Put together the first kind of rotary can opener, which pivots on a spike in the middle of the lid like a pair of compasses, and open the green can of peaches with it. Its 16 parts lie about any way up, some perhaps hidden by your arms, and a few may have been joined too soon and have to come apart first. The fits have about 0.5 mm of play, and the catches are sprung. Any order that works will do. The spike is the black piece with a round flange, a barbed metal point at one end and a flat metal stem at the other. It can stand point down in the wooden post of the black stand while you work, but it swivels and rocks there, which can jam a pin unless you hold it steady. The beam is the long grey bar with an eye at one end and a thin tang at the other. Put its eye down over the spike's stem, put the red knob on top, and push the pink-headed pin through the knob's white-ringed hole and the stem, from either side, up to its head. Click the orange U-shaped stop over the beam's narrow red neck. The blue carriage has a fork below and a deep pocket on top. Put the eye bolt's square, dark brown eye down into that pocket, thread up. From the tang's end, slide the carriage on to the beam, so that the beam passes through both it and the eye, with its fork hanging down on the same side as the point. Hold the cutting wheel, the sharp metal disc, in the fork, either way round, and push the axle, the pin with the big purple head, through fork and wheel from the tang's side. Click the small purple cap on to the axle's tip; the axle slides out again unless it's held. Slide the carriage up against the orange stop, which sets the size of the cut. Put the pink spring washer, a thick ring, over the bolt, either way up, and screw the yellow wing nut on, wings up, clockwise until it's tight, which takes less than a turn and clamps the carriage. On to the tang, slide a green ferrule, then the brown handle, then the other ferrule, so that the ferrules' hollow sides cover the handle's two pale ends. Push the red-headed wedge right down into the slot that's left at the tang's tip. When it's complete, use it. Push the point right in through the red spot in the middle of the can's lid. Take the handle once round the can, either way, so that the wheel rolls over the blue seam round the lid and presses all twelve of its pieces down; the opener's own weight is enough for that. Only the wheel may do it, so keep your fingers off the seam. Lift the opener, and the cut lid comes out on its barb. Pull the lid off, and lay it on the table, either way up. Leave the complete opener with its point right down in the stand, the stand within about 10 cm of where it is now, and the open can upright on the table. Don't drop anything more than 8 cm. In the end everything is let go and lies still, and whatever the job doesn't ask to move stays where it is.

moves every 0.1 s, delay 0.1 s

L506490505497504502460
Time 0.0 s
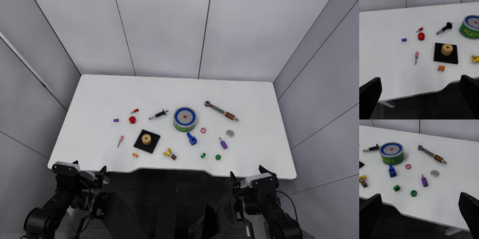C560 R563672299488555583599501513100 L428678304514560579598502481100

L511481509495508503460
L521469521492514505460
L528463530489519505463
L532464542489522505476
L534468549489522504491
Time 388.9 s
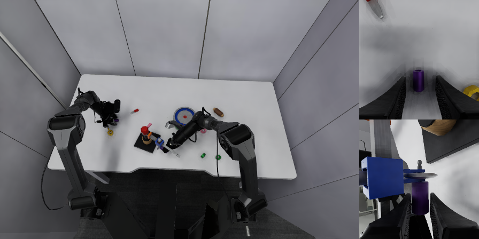C560 R486717333435562457540577550021 L420735375523597503505502400035

L498501498
L499501498
hold
hold
L499501499
L499501499
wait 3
L499500500
L499499502
L499499502
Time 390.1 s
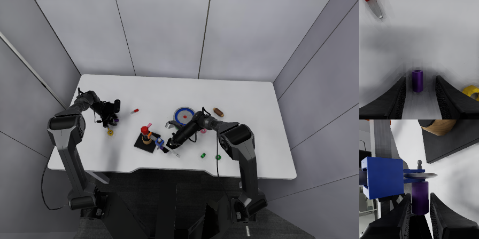C560 R486717333435562457540577550021 L420735375523597502506501400035

L499499502
hold
hold
hold
hold
L499499501501500500465
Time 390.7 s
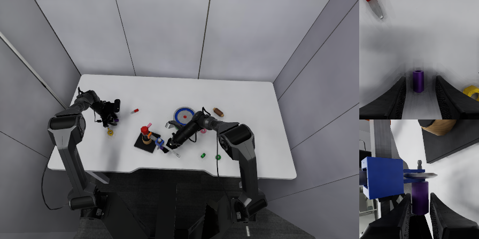C560 R486717333435562457540577550021 L420735375523597502506500400035

L499499501501500500465
L499499500501500500479
L500499500501500500488
L500499501501500500488
L500499501501500500488
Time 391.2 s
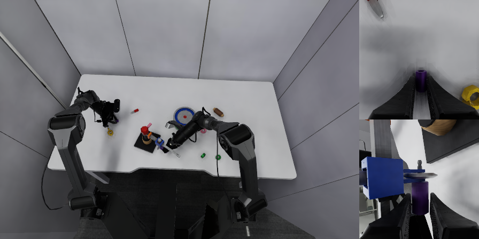C560 R486717333435562457540577550021 L420735375523597502506500400013

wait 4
L500490500
L500481500
L504479501502501504490
L508480501503501507490
L510482500509501516490
L512485498515502522490
L506488495522504524490
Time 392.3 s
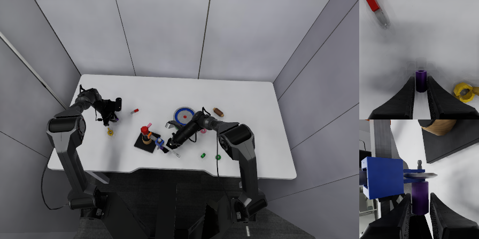C560 R486717333435562457540577550021 L421730374514599506505505400013

L499489494526506523490
L499491488528510516490
L504493484528514511490
L518495476526519503490
L530497471524522498490
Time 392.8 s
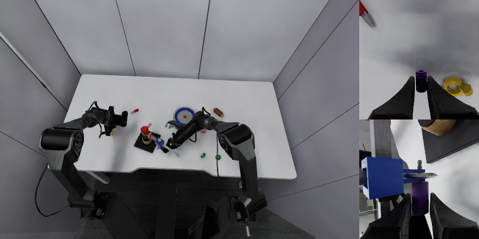C560 R486717333435562457540577550021 L420729368492592538489537408013

L544497464522526492490
L554496459521528488490
L564492456519530483490
L569488456517529480490
L570481461517527479490
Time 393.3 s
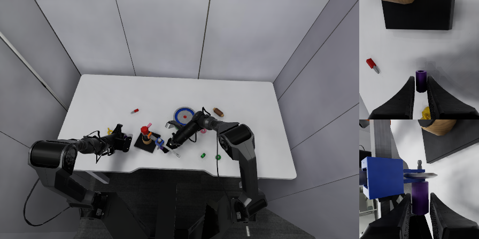C560 R486717333435562457540577550021 L437730351521579558467562429013

L570476465517527478490
L564474476518524481490
L558475483518522484490
L546480491515517488490
L535484497513512491490
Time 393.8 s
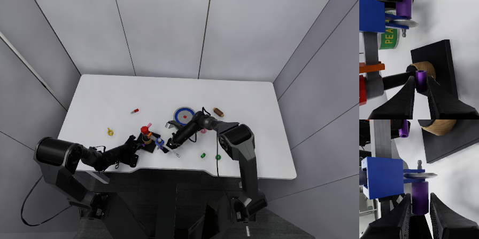C560 R486717333435562457540577550021 L463722341559555559466583456013

L521491499508506495490
L512495500504503497490
L506497501
L504498501
L504498501
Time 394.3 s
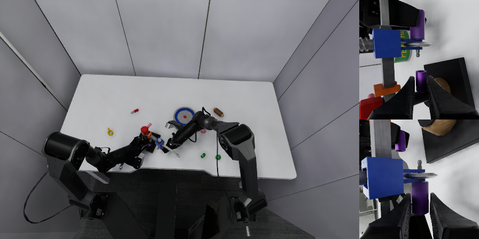C560 R486717333435562457540577550021 L469720341566547559468588465013

L504498501
L504498501
L504498501
L504498500
L503498500
L502499500
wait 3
L501499500
hold
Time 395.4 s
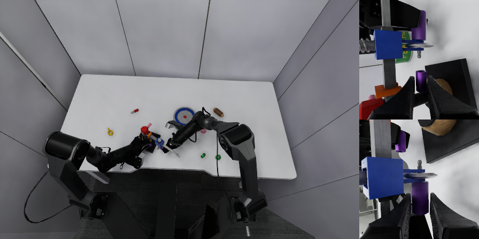C560 R486717333435562457540577550021 L470720341566546559469589466013

hold
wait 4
L504502502
L507504505
L507503505
L506503506
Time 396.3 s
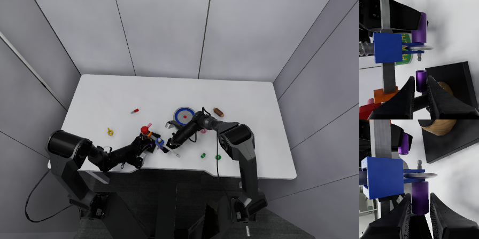C560 R486717333435562457540577550021 L472720341567546558469589466013

L505503506
L506504506
L506504506
L506504506
L506503506
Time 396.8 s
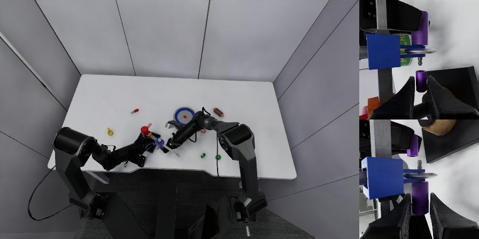C560 R486717333435562457540577550021 L474722343567546558469589465013

L504502505
L502501503
hold
hold
hold
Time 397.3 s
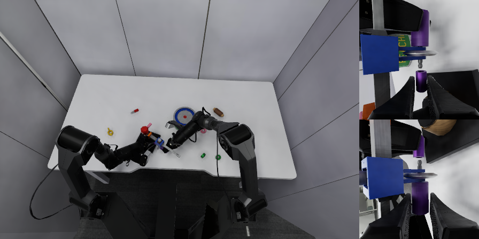C560 R486717333435562457540577550021 L476723344567546558469589465013

hold
hold
hold
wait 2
L502500499
L503500499
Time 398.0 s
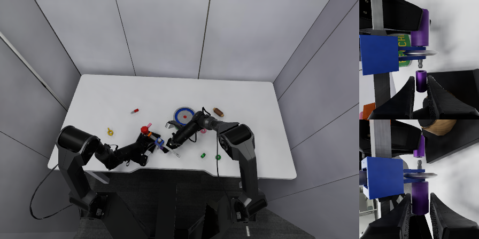C560 R486717333435562457540577550021 L476723345567546559469589466013

L504500498
L504500498
L502500498
hold
hold
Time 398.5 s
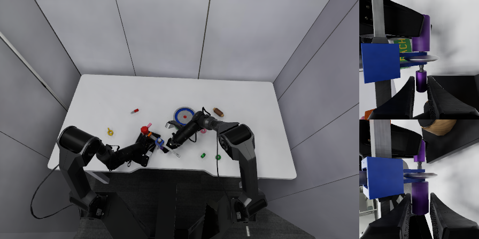C560 R486717333435562457540577550021 L477723344567546559469589466013

hold
L502501498
L504501496
L506501495
L507500494
L507501494
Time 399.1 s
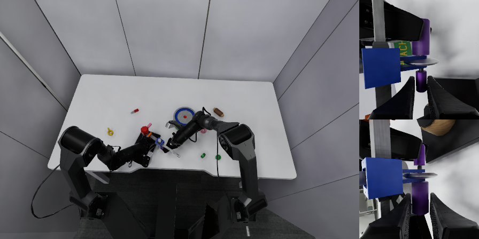C560 R486717333434562457540577550021 L478723344566546559469589466013

L508501492
L507500493
L504500495
L503500496
L503500496
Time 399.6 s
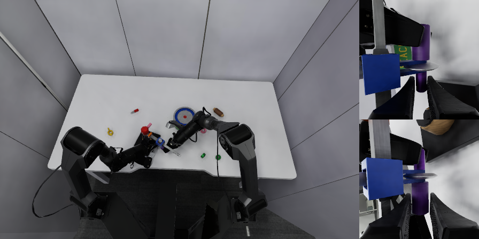C560 R486718333435562457540577550021 L480723343565546560469589466013

L503500496
L503500496
L503500496
L502500496
L502500496
L502500496
L502500496
L502500496
L503500496
L502500496
L502500497
L502500497
L503500497
L503500497
L502500497
L502500497
L503500497
L502500497
L503500497
L502500497
L502500497
L503500497
L502500497
L503500497
L503500497
L503500497
L500499498
L497499498
L497499499500502500514
L497499499500501500508
L498499499500501500505
R502501501 L497499501
